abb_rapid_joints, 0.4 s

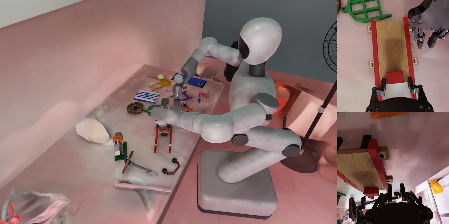R joints 91 38 -108 -95 -125 -33 -39, 408 -8 84, 0 49 -87, -100 -3 -1, 18. L joints -99 34 122 -79 -60 18 -47, 473 84 83, 2 -50 -87, -100 -4 0, 48. Camera 349 975 1016, 8 -74 -66, -99 -11 0
T_ROB_R: MoveAbsJ [91.2,37.6,-107.5,-95.3,-125.1,-33.3,-38.6], vmax, fine, tool0;
T_ROB_R: g_MoveTo 17.7;
T_ROB_L: MoveAbsJ [-99.1,34.2,121.5,-78.9,-60.0,17.6,-47.2], vmax, fine, tool0;
T_ROB_L: g_MoveTo 48.2;

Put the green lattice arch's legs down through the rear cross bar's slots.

T_ROB_R: MoveAbsJ [91.7,37.6,-107.2,-95.8,-124.7,-33.6,-39.2], vmax, fine, tool0;
T_ROB_R: g_MoveTo 17.8;
T_ROB_L: MoveAbsJ [-100.9,35.7,121.7,-79.8,-59.7,18.1,-48.4], vmax, fine, tool0;
T_ROB_L: g_MoveTo 47.8;
